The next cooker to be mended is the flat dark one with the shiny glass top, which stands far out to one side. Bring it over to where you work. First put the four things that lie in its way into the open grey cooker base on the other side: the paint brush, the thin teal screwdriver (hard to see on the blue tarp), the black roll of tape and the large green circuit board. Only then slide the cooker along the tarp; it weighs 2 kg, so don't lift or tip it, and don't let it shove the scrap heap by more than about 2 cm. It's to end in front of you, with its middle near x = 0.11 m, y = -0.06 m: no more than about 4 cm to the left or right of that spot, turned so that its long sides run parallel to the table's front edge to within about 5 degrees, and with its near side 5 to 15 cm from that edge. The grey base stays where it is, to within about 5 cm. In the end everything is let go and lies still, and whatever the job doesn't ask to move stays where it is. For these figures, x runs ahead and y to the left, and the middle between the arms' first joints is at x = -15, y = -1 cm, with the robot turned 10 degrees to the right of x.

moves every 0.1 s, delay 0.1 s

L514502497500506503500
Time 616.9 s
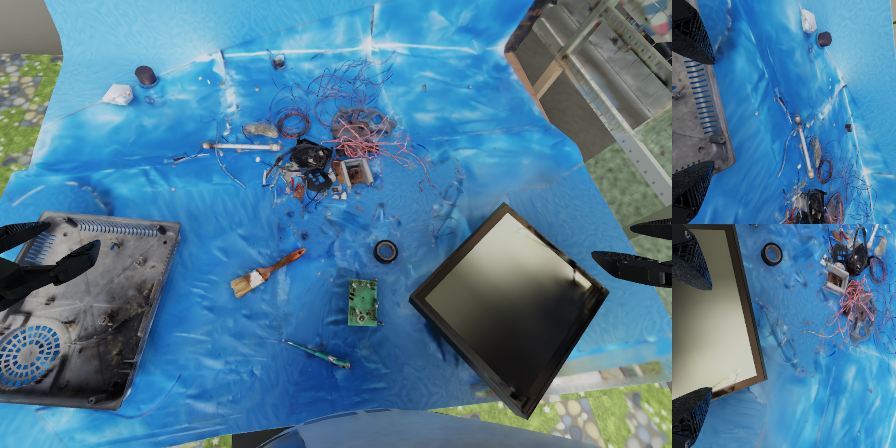C565 R619599295477583551588496547093e611579196 L393631305523555580595504470093e439593192

L528505495501511506500
L536507493501514508500e491489474
L537508492501515508500e485486472
L537508490500517509500
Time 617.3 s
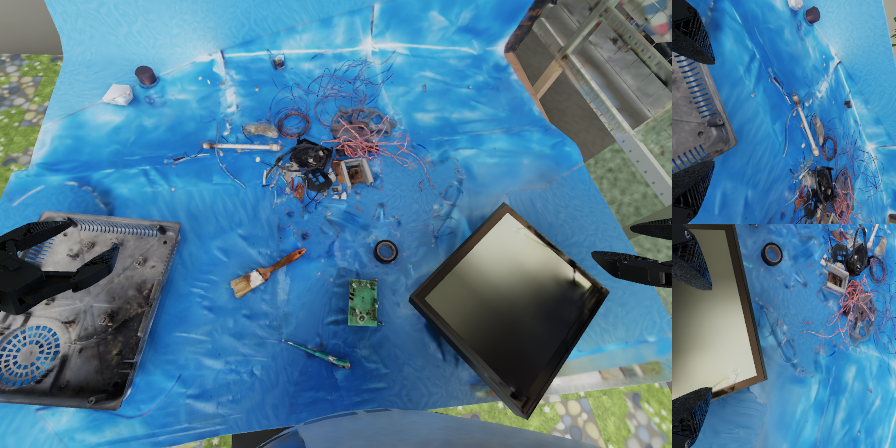C565 R619599295477583551588496547093e611579196 L403632304530556577589513457093e438591187

L537508492500517509500
L535507493500518509500e482487486
L535506493501518509500e478486487
L534507492501518509500
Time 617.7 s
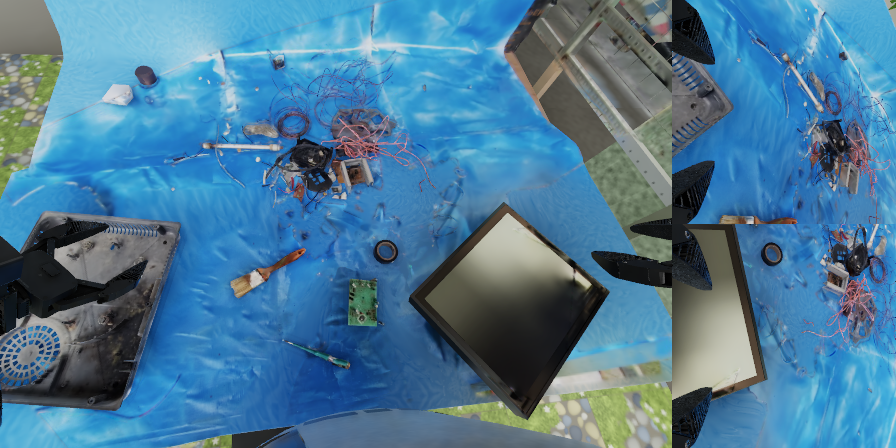C565 R619599295477583551588496547093e611579196 L417634301540560570574524437093e433587180

L534507492500518509500
L532506493501517509500
L532505494501517509500
L531506494501518509500
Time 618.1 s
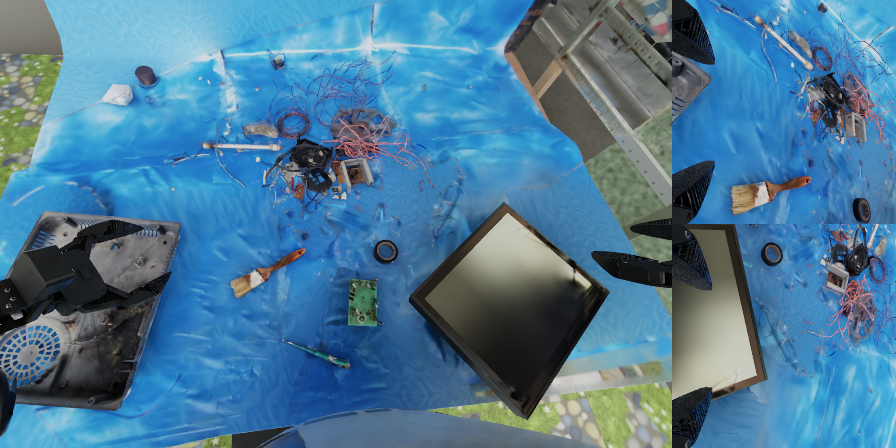C565 R619599295477583551588496547093e611579196 L430637298548565560553533422093e427583178

L531505494501518509500
L530505494501517509500
L531504494501518509500
L530504495502518509500
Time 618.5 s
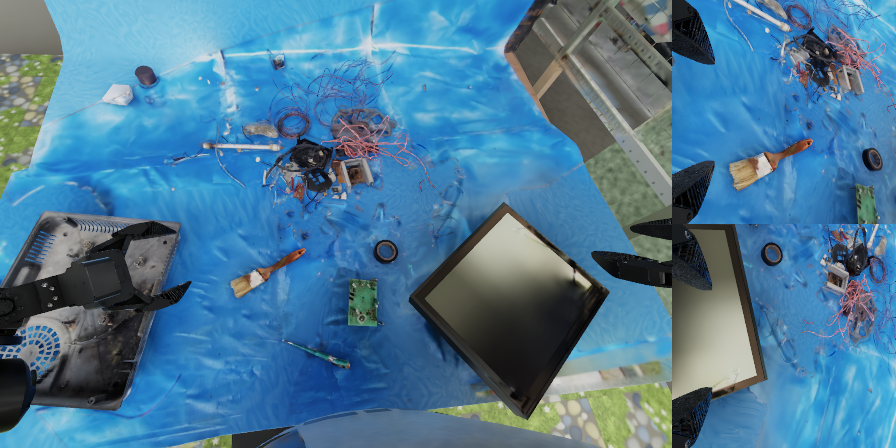C565 R619599295477583551588496547093e611579196 L442639296552570548527540412093e422582180

L530504495502518509500
L530504495501518509500
L530503495501518509500
L529503495502518509500
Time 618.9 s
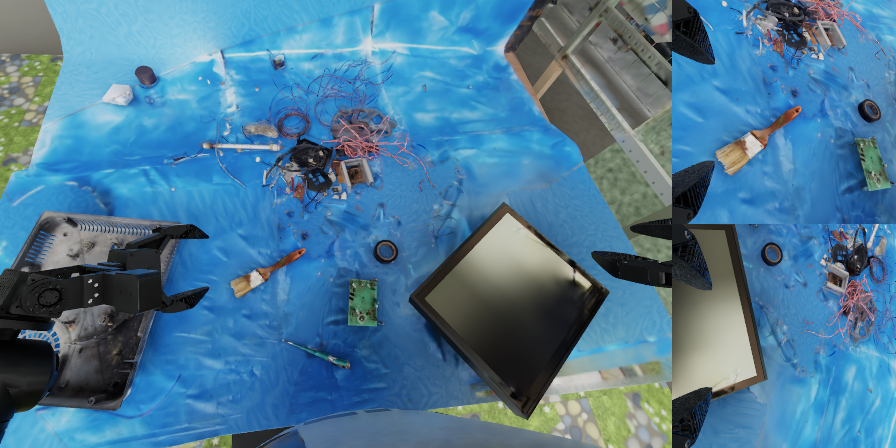C565 R619599295477583551588496547093e611579196 L453642293553577536500543410093e418581185

L530504495502518509500
L529504495501517509500
L530503495501518509500
L530502495502518508500
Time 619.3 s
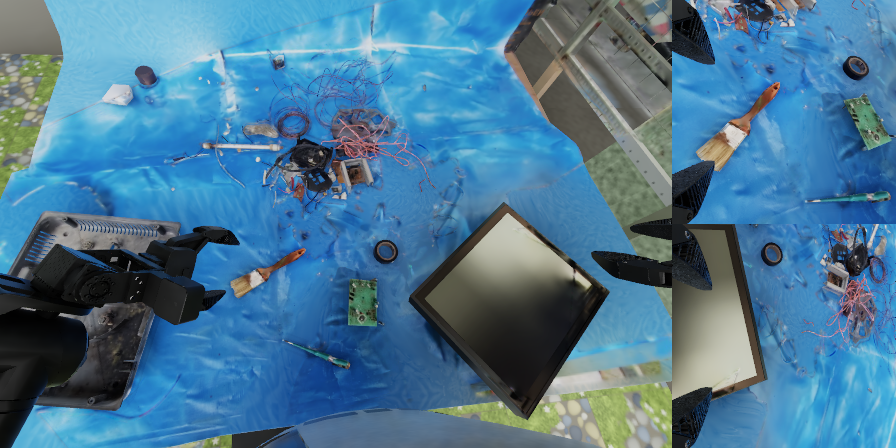C565 R619599295477583551588496547093e611579196 L465644291549584523469542415093e415582192

L530503496502518508500
L530504495502518509500
L530503496502518509500
L531503495502518509500
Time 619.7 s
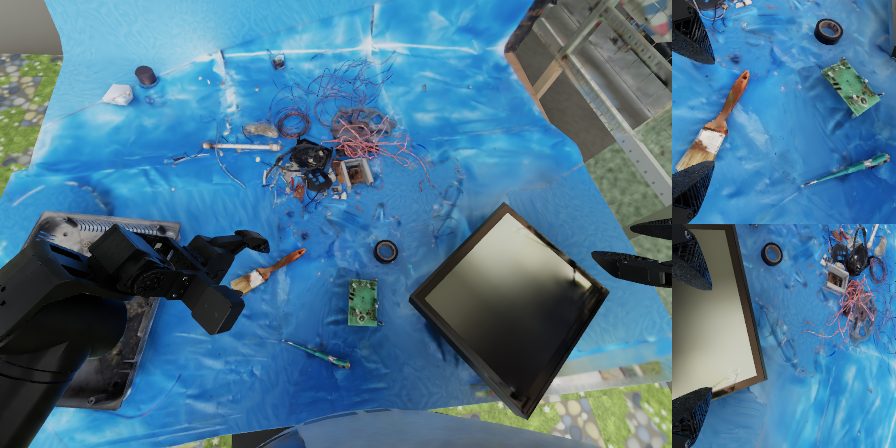C565 R619599295477583551588496547093e611579196 L476646288542590514443538427093e415584201

L531503496502517508500
L532504495501517508500
L531505495501518509500
L533504495501518509500
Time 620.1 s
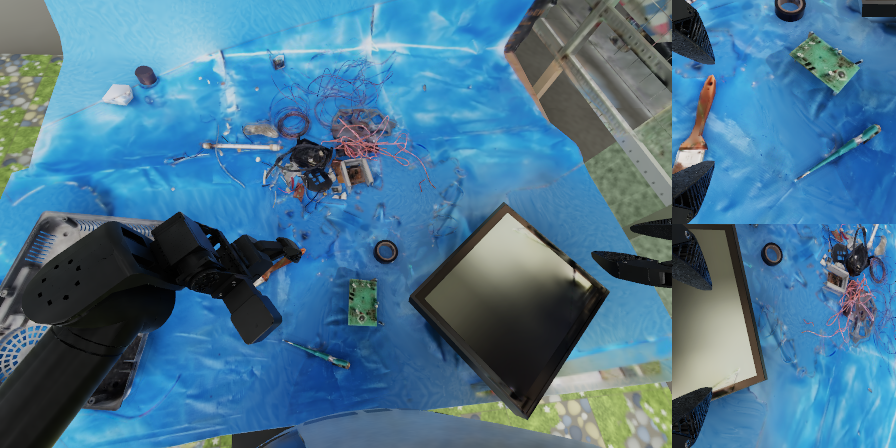C565 R619599295477583551588496547093e611579196 L486647287534594507425532441093e419587210

L533504495501517508500
L534504495502517508500
L533505495502518509500
L535505494501518509500e520501535
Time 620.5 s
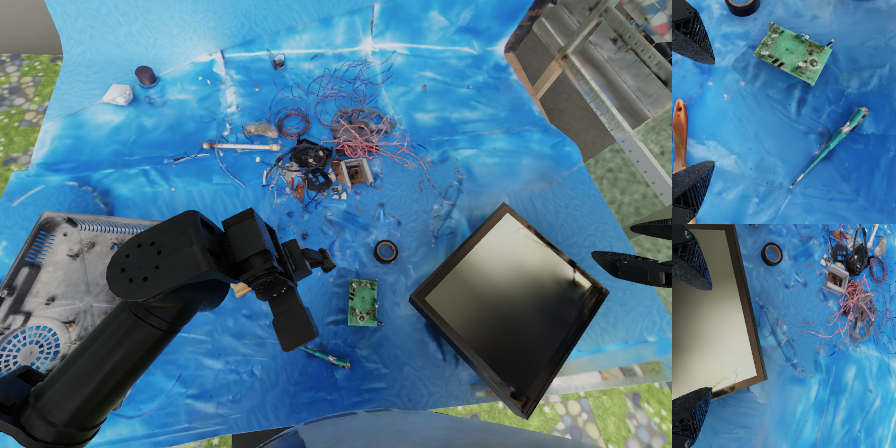C565 R619599295477583551588496547093e611579196 L500650284521598502408520465093e428591223

L536505494501518509500e521499537
L535506494502517509500
L536507494501517508500
L535508494501516508500e529495534
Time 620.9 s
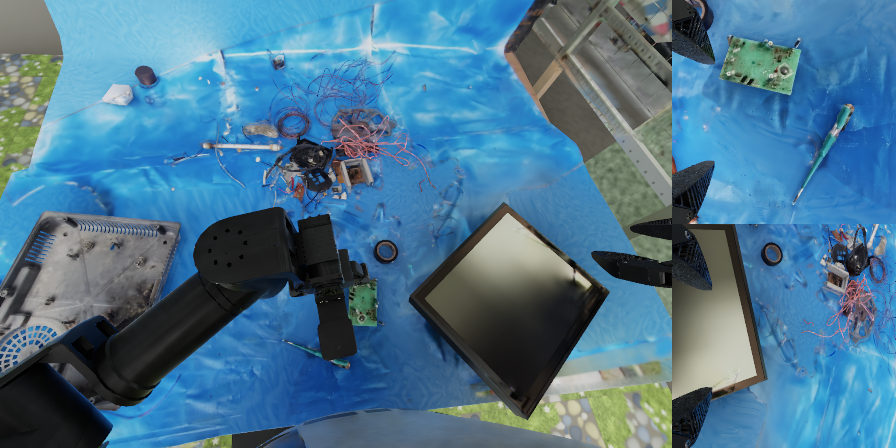C565 R619599295477583551588496547093e611579196 L514652281509600499401509488093e438591236

L533508495501515508500e526491535
L520505497501509505500
L516507497501505503500
L516509497500503502500e510493515
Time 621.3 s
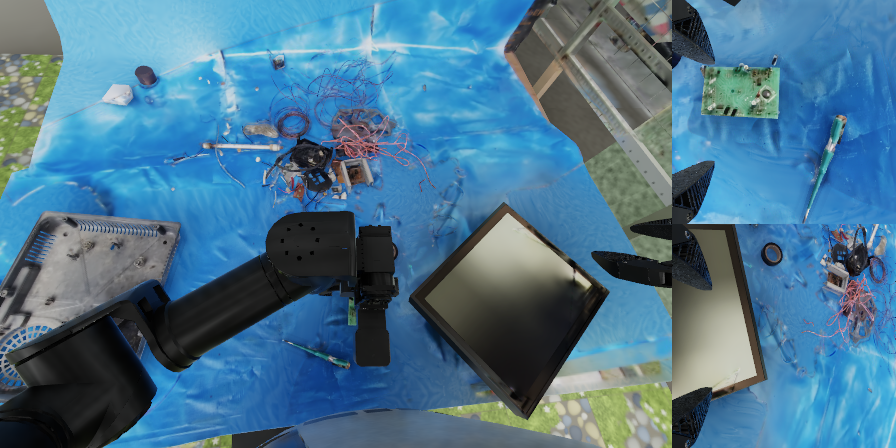C565 R619599295477583551588496547093e611579196 L523654280502600500400502502093e446589245

L519509496500503501500e510491519
L511506500501503502500
L507508498
L505508499
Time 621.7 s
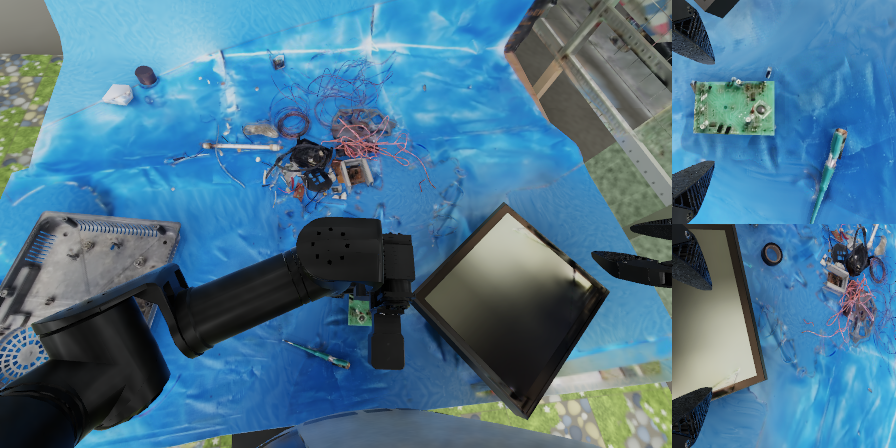C565 R619599295477583551588496547093e611579196 L529657279500600500400500505093e449587249

L503508500e500494510
L503507500e498492512
L501507501
L501507499
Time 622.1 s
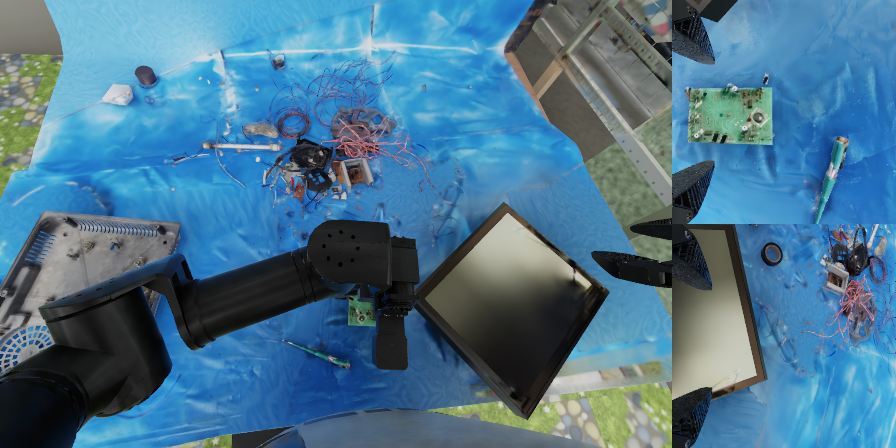C565 R619599295477583551588496547093e611579196 L530660279500600500400500505093e450585252

L503507499
L502504500e500495508
L500502500e498495508
L498500502
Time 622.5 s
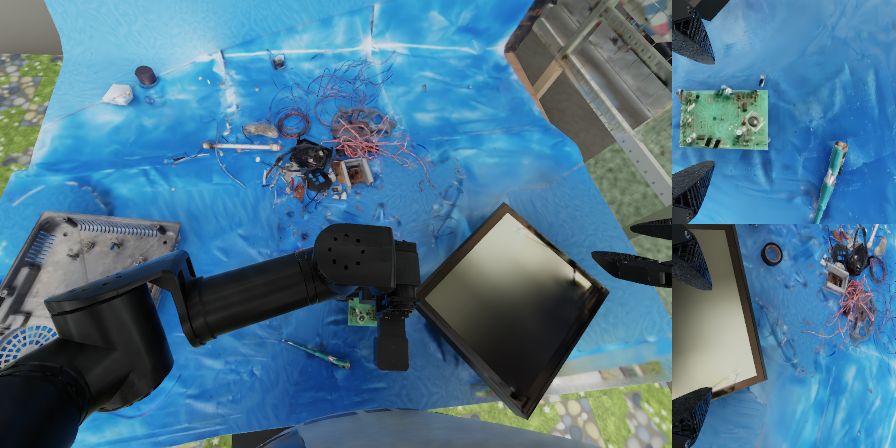C565 R619599295477583551588496547093e611579196 L531662278500600500400500505093e451585253

hold
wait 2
L499503500
L498505499
L497506499
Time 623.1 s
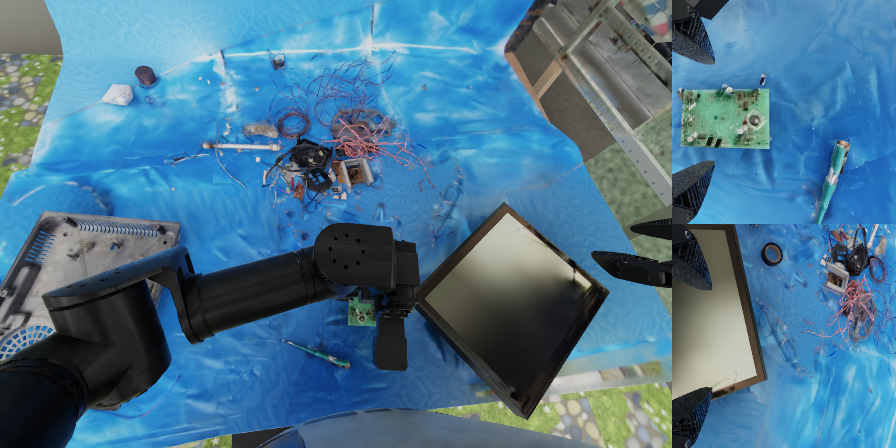C565 R619599295477583551588496547093e611579196 L531663278500600500400500506093e450584254

L497507499
L497508499e498497505
L497507499e497496506
L496507501
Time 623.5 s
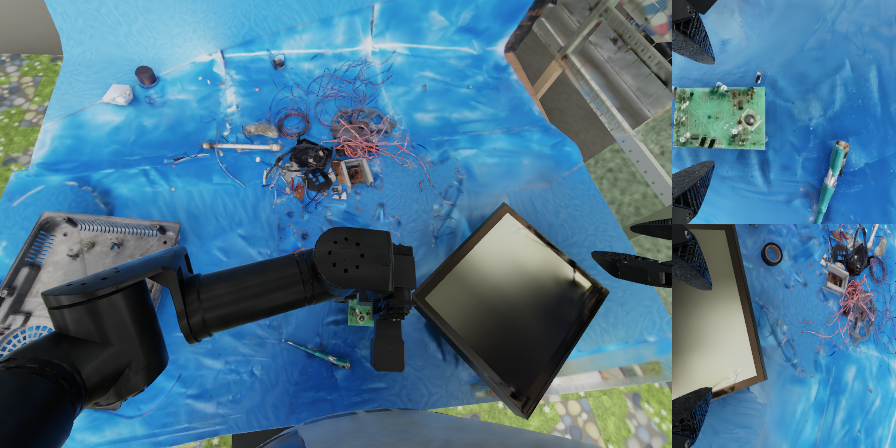C565 R619599295477583551588496547093e611579196 L531665278501600500400501506093e450584254

L497508501500499501500
L498507501
L500507500
L500507499
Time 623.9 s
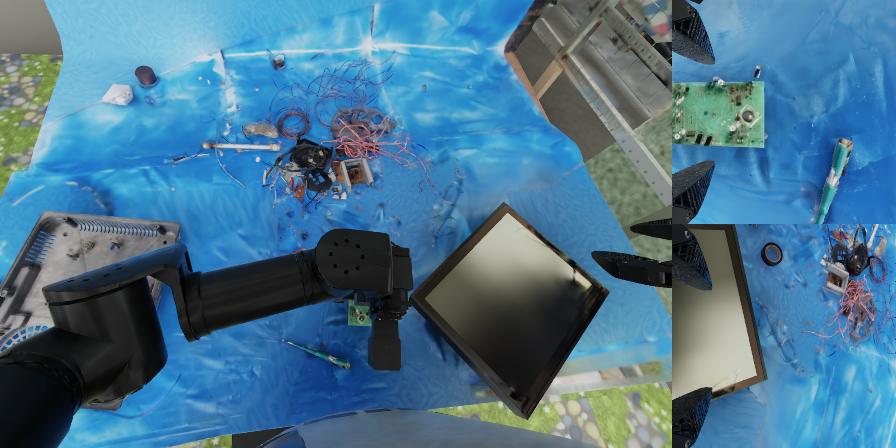C565 R619599295477583551588496547093e611579196 L530668278500600500400500505093e450583255

L499507499
L499507500
L500507500
L499507500
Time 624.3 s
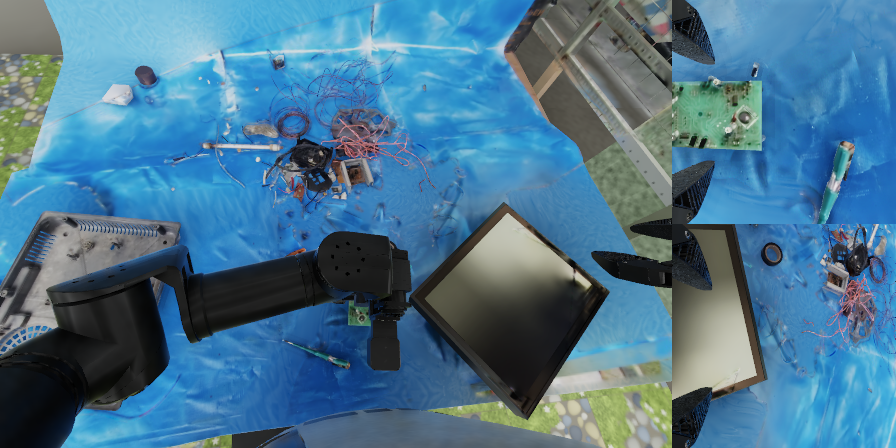C565 R619599295477583551588496547093e611579196 L530670278500600500400500505093e451583255

L500507499e500497504
L499507500e500497504
L499506501
L499507501
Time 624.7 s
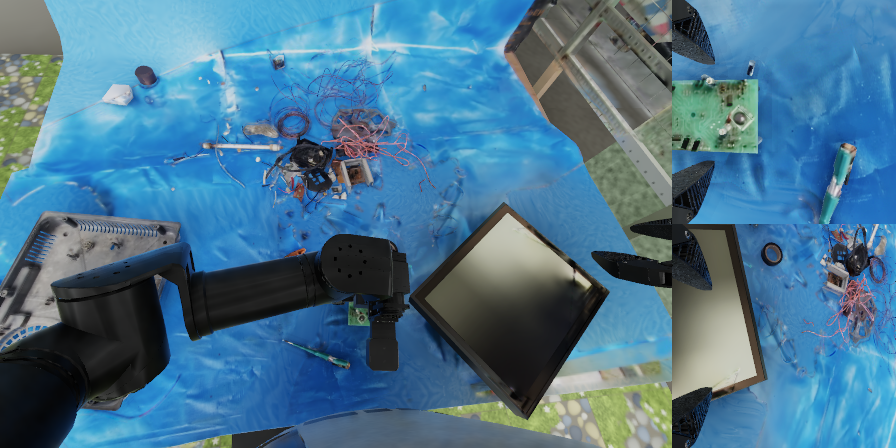C565 R619599295477583551588496547093e611579196 L530672278500600500400500505093e451583256

L500507500
L499507500
L499507500
L499507500
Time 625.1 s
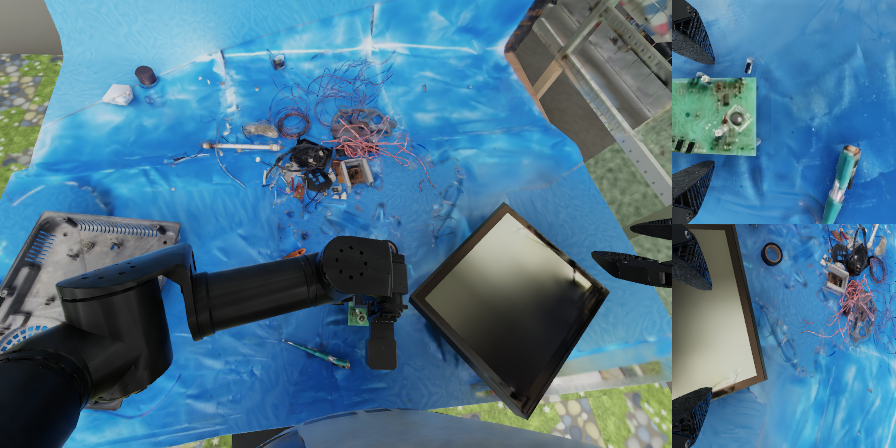C565 R619599295477583551588496547093e611579196 L530674278500600500400500505093e452583255

L500500500
L500500500
hold
hold
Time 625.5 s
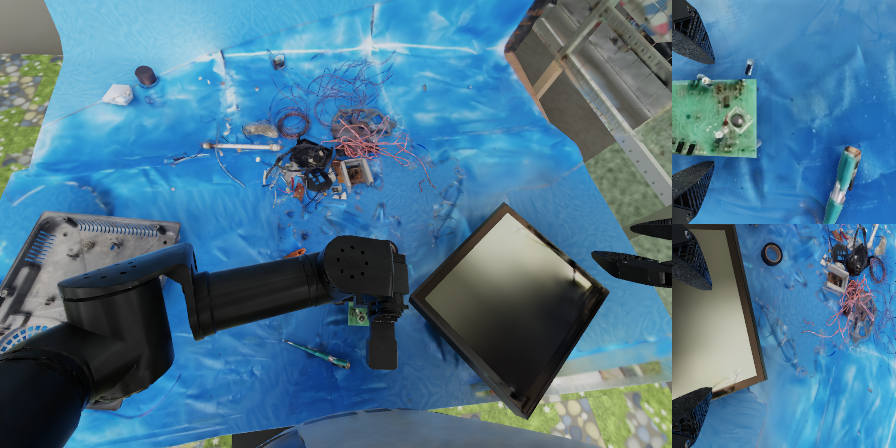C565 R619599295477583551588496547093e611579196 L531674278500600500400500505093e452583256

L499493500500500500489
L499486500500500500489
L501489501500500499460
L501495502500500500460
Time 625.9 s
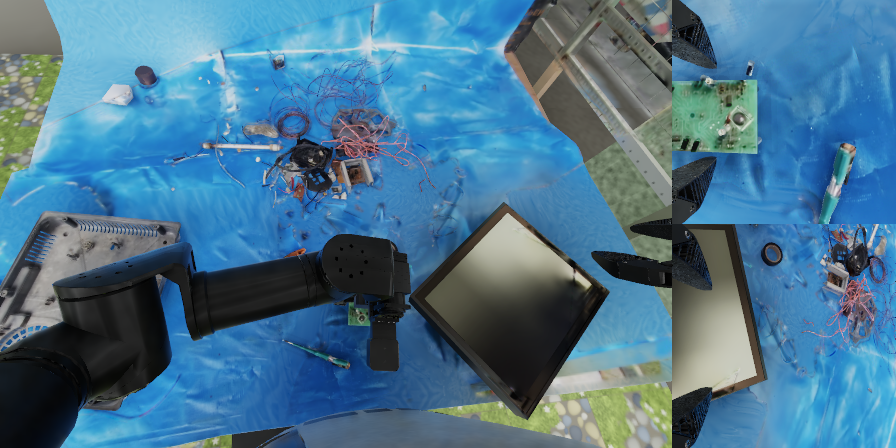C565 R619599295477583551588496547093e611579196 L531671278500600500400500505078e451583256

L500499501500500500460
L500497500500500500460
L499498500500500500460
L500498500500500500460
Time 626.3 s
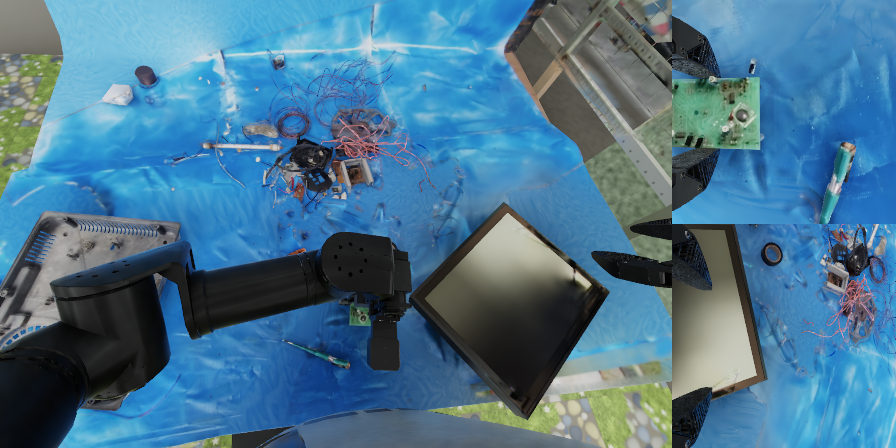C565 R619599295477583551588496547093e611579196 L530670278500600500400500505064e451583256

L499491501
L499482501
L496470502
L492463501
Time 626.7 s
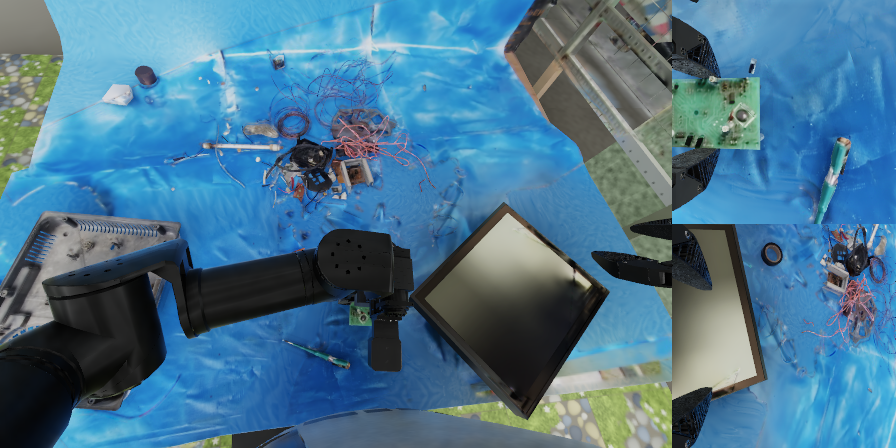C565 R619599295477583551588496547093e611579196 L529666277499600500400499505064e449582256

L495476502
L499491502
hold
hold
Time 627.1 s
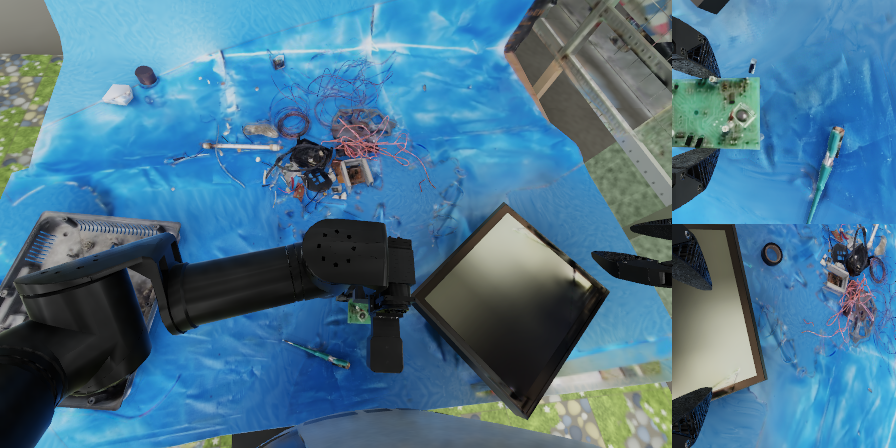C565 R619599295477583551588496547093e611579196 L528658278500600500400500505064e445581257

hold
L485489503500497500490
L470478506500495500490
L459471508500489499490
L457467508500485499490
L455467507500483500490e455485493
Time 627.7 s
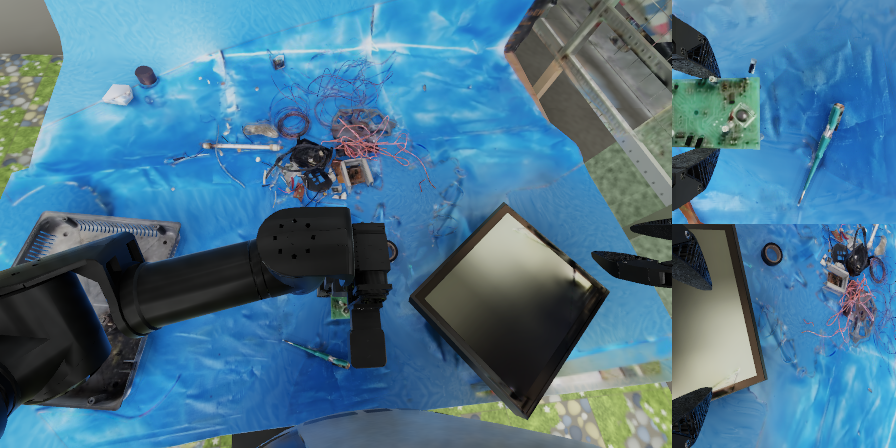C565 R619599295477583551588496547093e611579196 L513648280499600499400499491064e432579254

L456467507501482499490e456480494
L459472508501485500490
L464478506501487500490
L477486505501491500490
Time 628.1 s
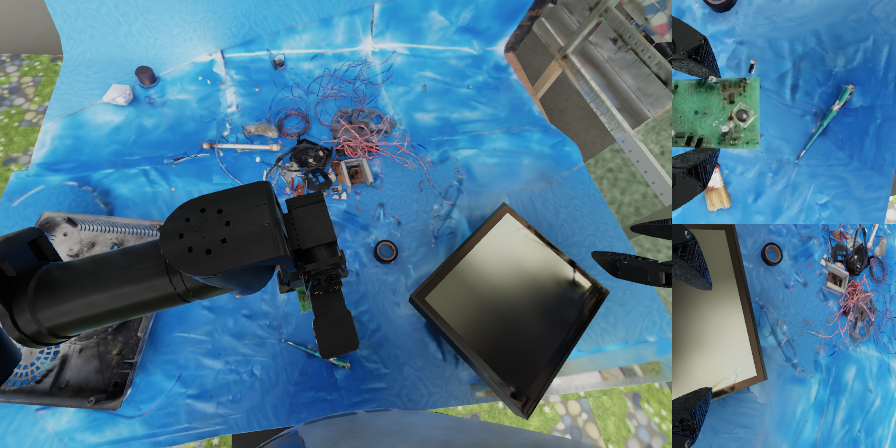C565 R619599295477583551588496547093e611579196 L499638283500600500404500471064e418573251

L477490503500490500490e479484497
L473490503499488500490e475480496
L465491507501487501490
L465493506501487500490
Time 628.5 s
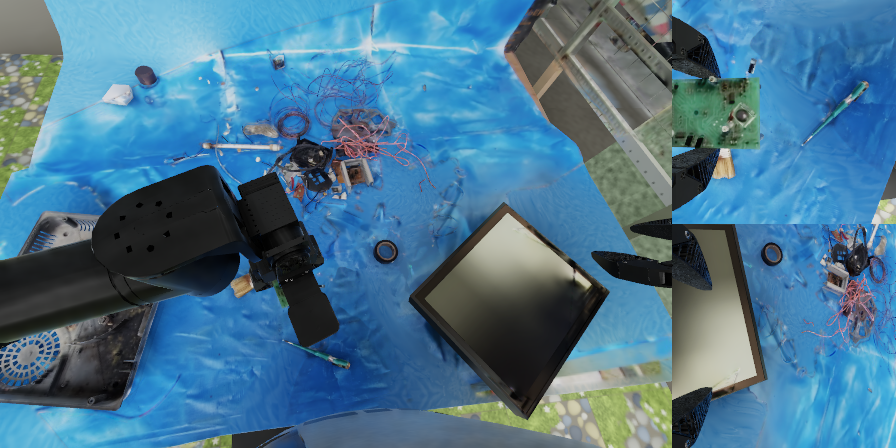C565 R619599295477583551588496547093e611579196 L488633284500600500410500456064e409568249

L465496505500487500490
L465499506500486500490
L465503506500486500490e479481486
L465505505500486500490e480481486
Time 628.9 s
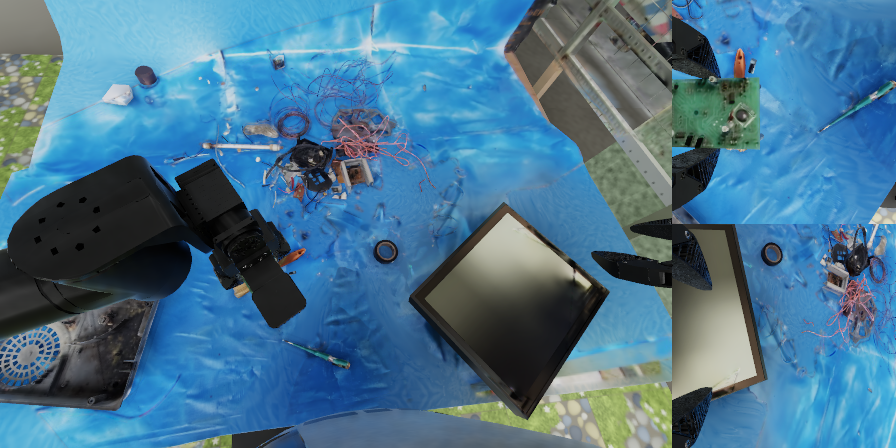C565 R619599295477583551588496547093e611579196 L474632287500600500420500439064e400562242

L464507505500486501490
L465508504500486500490
L465509505500486500490
L463510506500486501490
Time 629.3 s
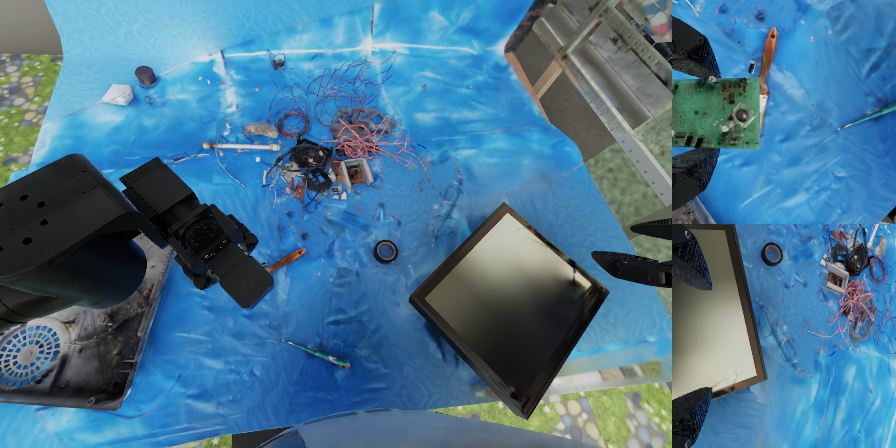C565 R619599295477583551588496547093e611579196 L461635289501600500434501425064e394556236

L464510505500486501490
L464510505499486500490
L464510505499486500490
L462510507500486501490
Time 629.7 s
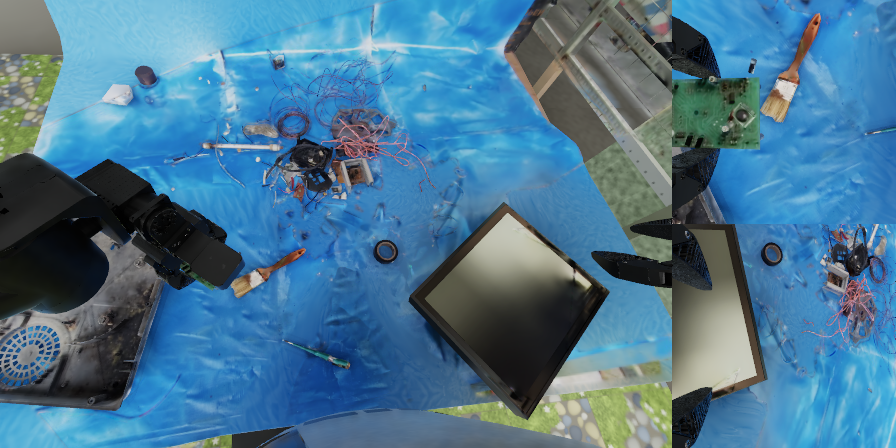C565 R619599295477583551588496547093e611579196 L447638291501600500449500414064e390552231

L463510506500487501490
L464510505500487501490
L464509505500487501490
L464509505500488500490
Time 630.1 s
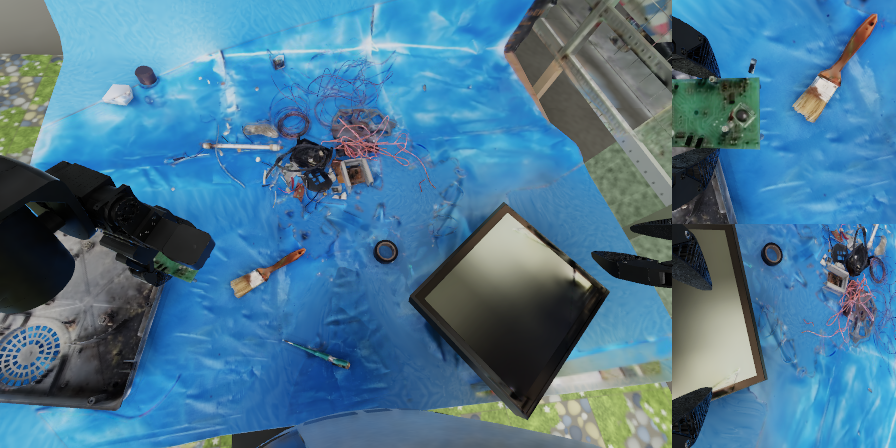C565 R619599295477583551588496547093e611579196 L434642293501600500466500406064e387549227

L463510506500488500490
L462510506500489501490
L464510506500489501490
L464509505500490501490
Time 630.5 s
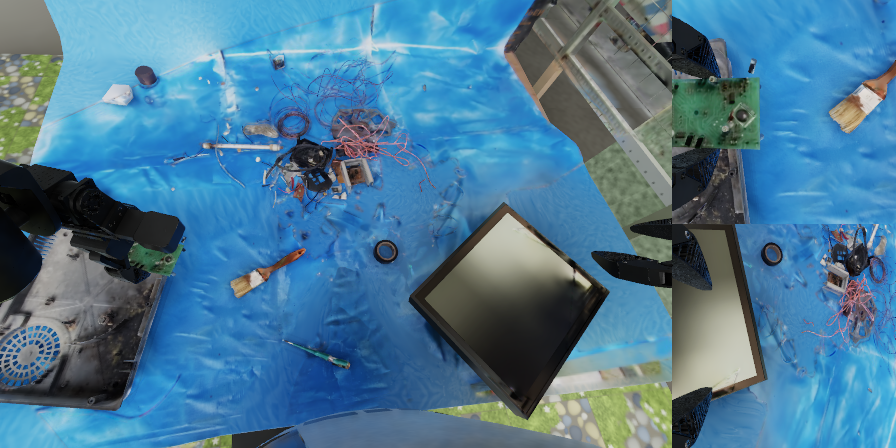C565 R619599295477583551588496547093e611579196 L420646296501600500482500402064e386546225

L464510505500492500490
L464512505500494500490
L467518505500496501490e503509498
L473523504e505513500
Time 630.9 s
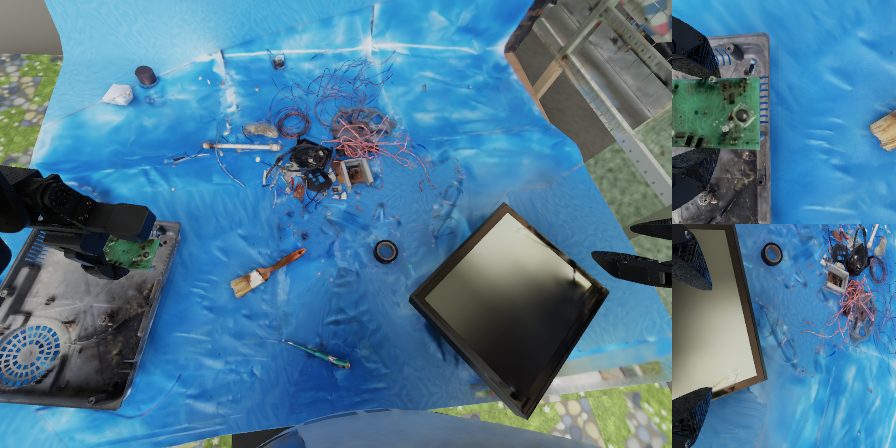C565 R619599295477583551588496547093e611579196 L405651298500600500492500400064e386546224

L486517501
L492517500
L496520501
L497522499
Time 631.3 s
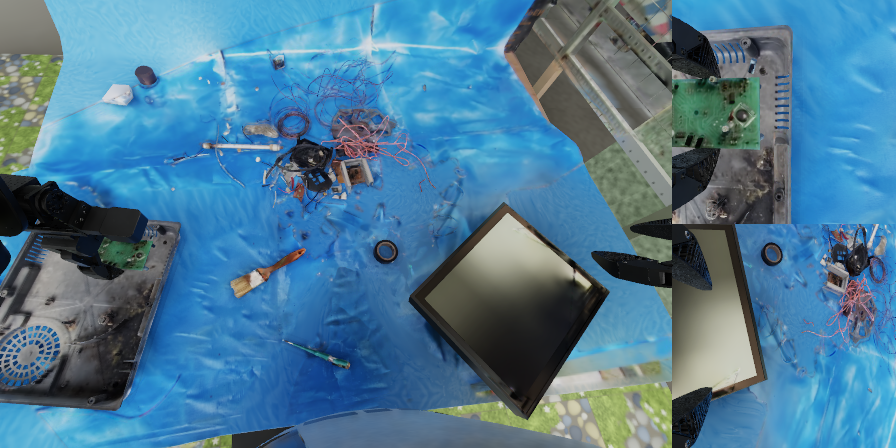C565 R619599295477583551588496547093e611579196 L401657299500600500492500400064e387549224

L497515499
L499512499
L499511499
L500511499
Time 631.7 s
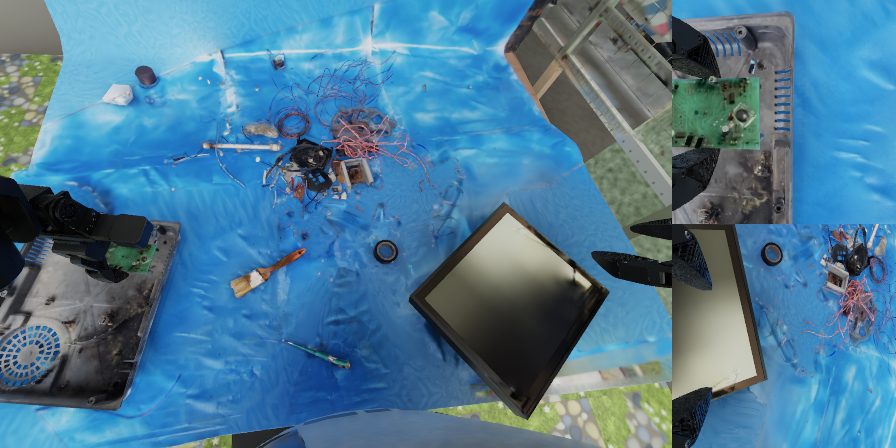C565 R619599295477583551588496547093e611579196 L400663299500600500493500400064e388552226

L499510499
L500509499
L500508499
L500508500
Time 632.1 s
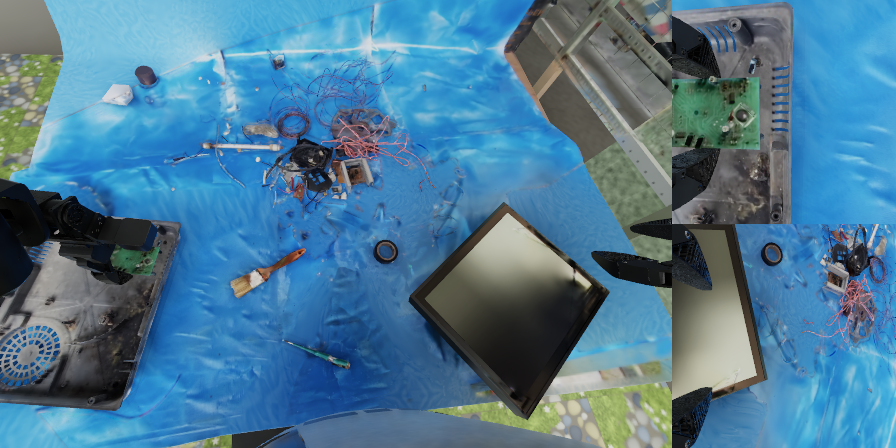C565 R619599295477583551588496547093e611579196 L400666299500600500493500400064e389554226

L499505500
L499502499500500500516
L499500500500500500516
L499500500500500500514
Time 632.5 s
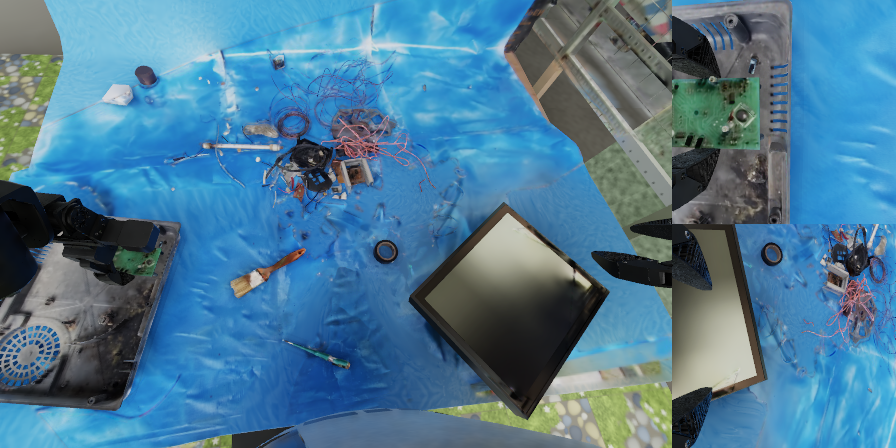C565 R619599295477583551588496547093e611579196 L400668299500600500493500400072e390555227

L500500500500500500507
hold
hold
hold
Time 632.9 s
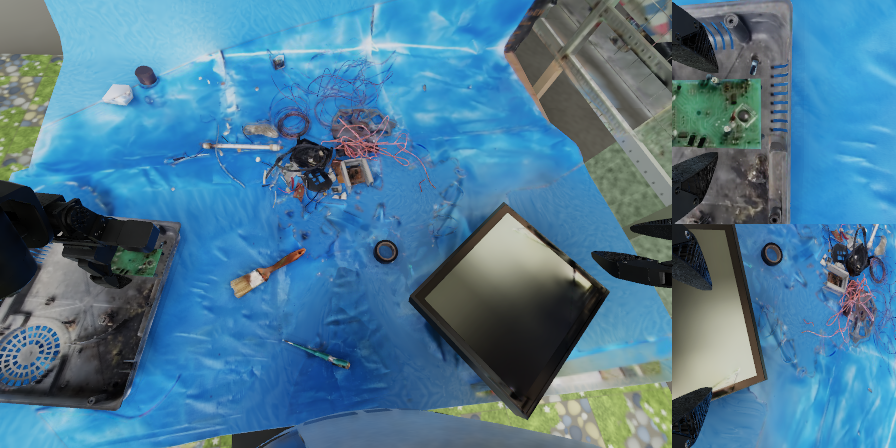C565 R619599295477583551588496547093e611579196 L400668299500600500493500400079e389554226

L500481500
L501463500
L513452504501500499500
L526452504501500497500
L540458504501499495500
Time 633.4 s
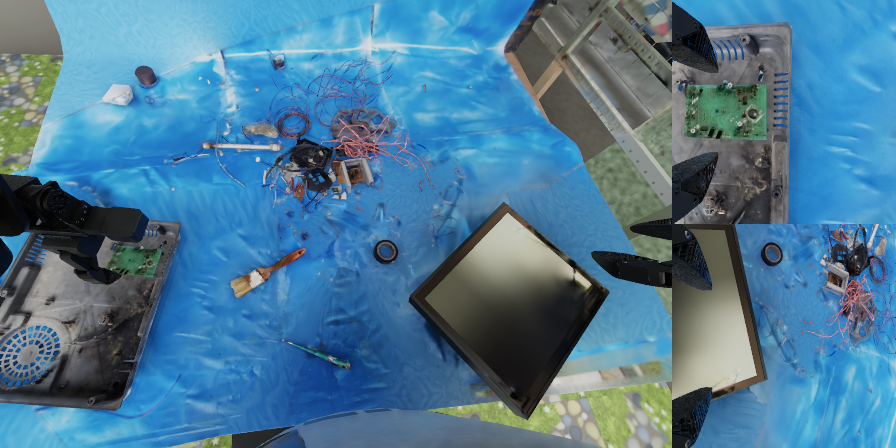C565 R619599295477583551588496547093e611579196 L403654298501600499494499400079e387549224

L544463505502498493500
L548468505502498492500
L544470504501498493500
L541476504501498493500
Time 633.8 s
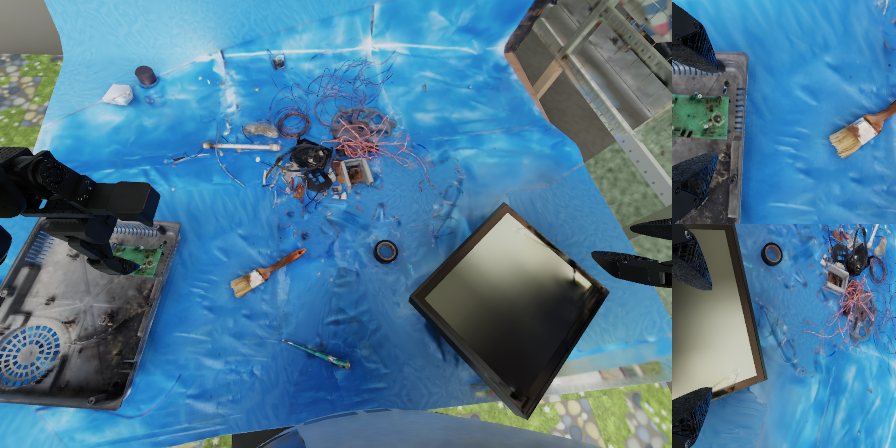C565 R619599295477583551588496547093e611579196 L420640300511599501498501400079e385545224

L537482504501498493500
L536488503501498494500e506514503
L537490503501498494500e507517504
L539495502501498493505
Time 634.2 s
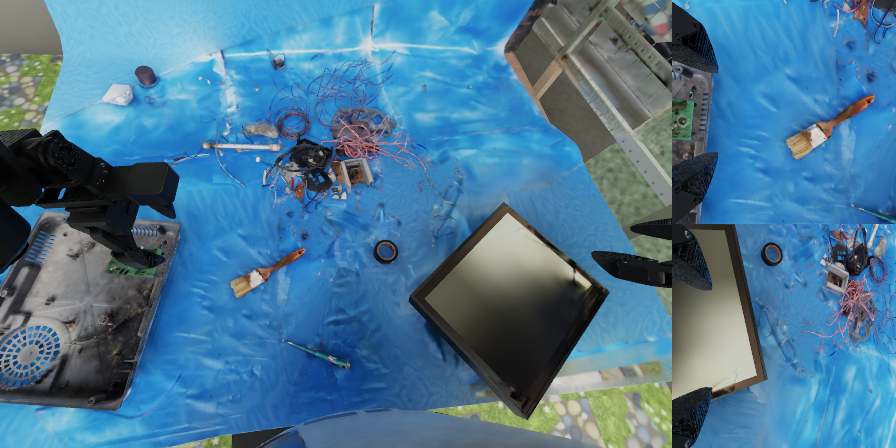C565 R619599295477583551588496547093e611579196 L434633301519598502501502400079e387548226

L538497502501498494505
L538501502501498494505
L538503502501499493500
L537507501500498493500
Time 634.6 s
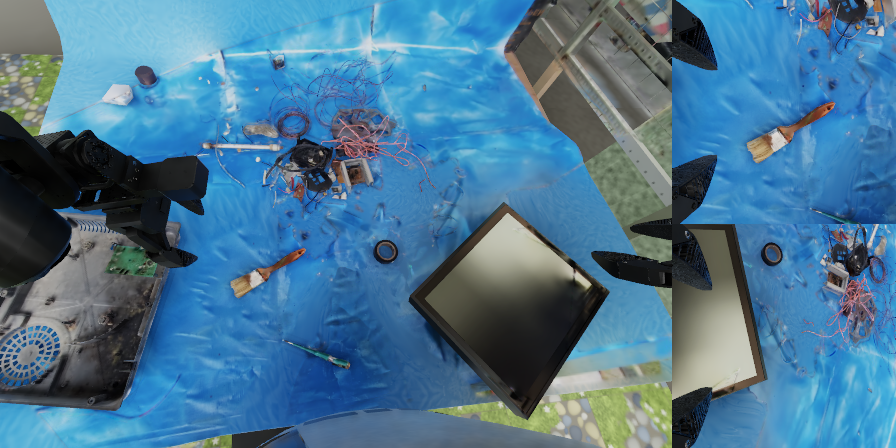C565 R619599295477583551588496547093e611579196 L449633302527596505505503400084e390555228

L537509501500498493500
L537510501501498493500
L536511500500497493500
L535512500500497493500e518525501
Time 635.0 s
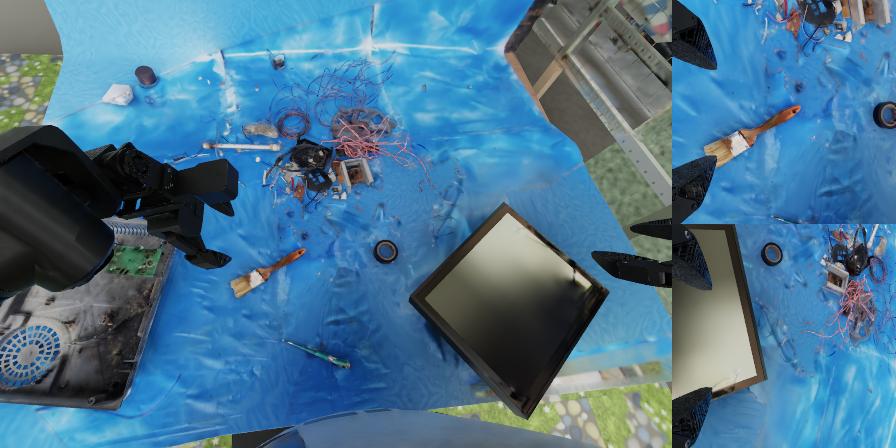C565 R619599295477583551588496547093e611579196 L463636303536593507509504400084e395563230

L535512501500498493500e519525500
L535512501500497493500
L534511502501497494500
L534511502500497494500
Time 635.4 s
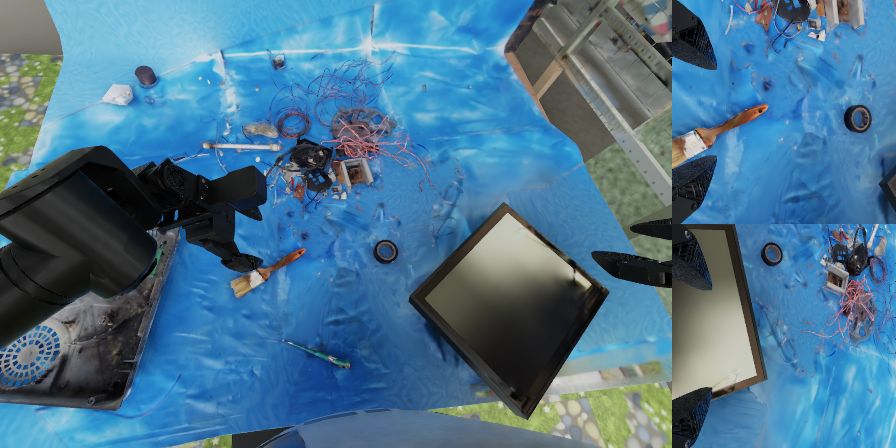C565 R619599295477583551588496547093e611579196 L477640304545589509513504401084e402571231

L534511501500497494500
L535511501500497494500
L536512499500498493500
L535512500500498493500
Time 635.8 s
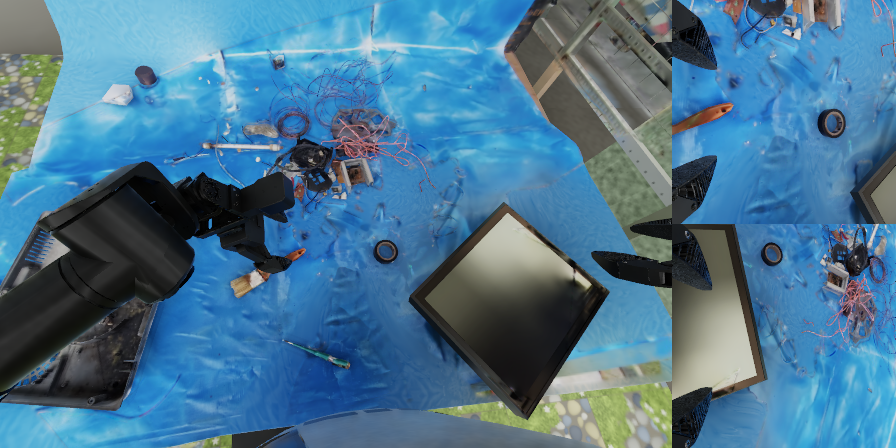C565 R619599295477583551588496547093e611579196 L490644306552585512517504401084e410578231

L535512500500498494500
L535511501500498494500
L536511500500498494500
L535512500500498494500
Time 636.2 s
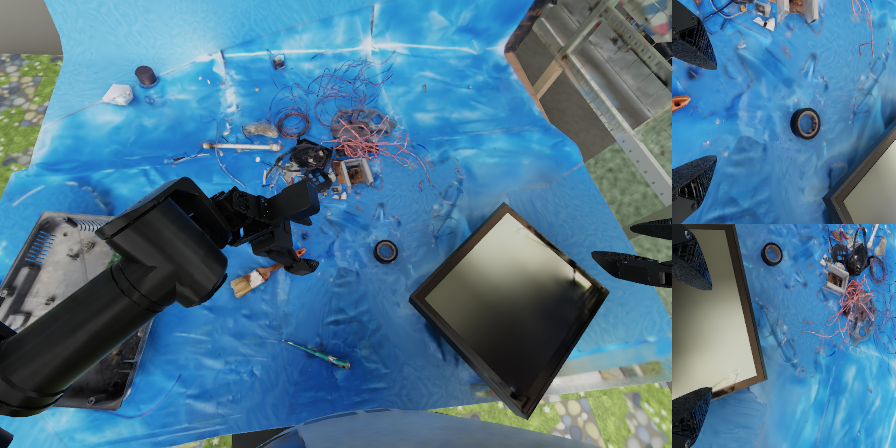C565 R619599295477583551588496547093e611579196 L506649307559579515521503402084e419585230

L535512500500498494500
L534512500499498495500e528514495
L535511500499498495500e529514496
L537511500500498494500
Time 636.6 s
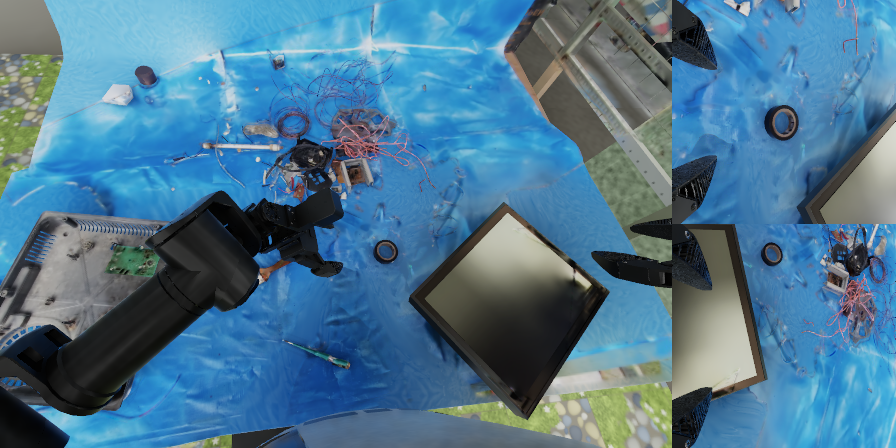C565 R619599295477583551588496547093e611579196 L518653307564575516523501403084e428589230

L534512501500498495500
L534513500500498496500
L533512501500498496500
L521509499
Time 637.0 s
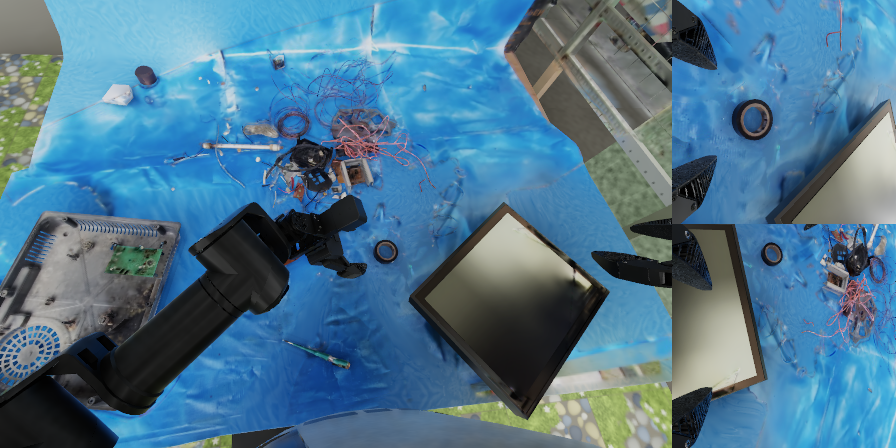C565 R619599295477583551588496547093e611579196 L533657308569570519527500404084e438593230

L517509500
L518509502
L519508501
L513506501e505498509
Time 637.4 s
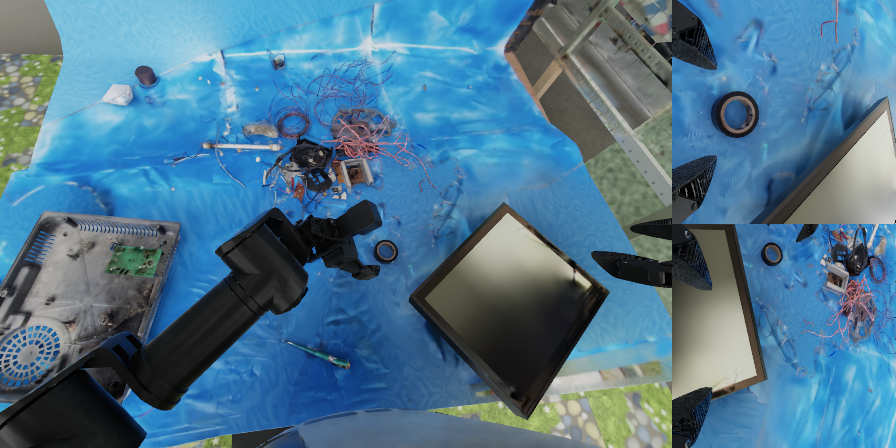C565 R619599295477583551588496547093e611579196 L540661309569570519527499404084e444594231

L510505502e502498509
L508505502
L508506501
L507505500
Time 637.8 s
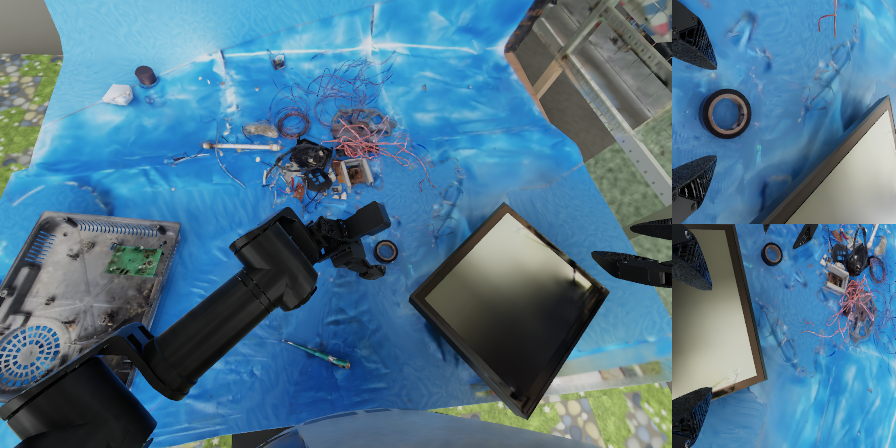C565 R619599295477583551588496547093e611579196 L542662309569570519527500404084e446593234

L506504501
L506504501e499497508
L507504501e498497509
L503504501
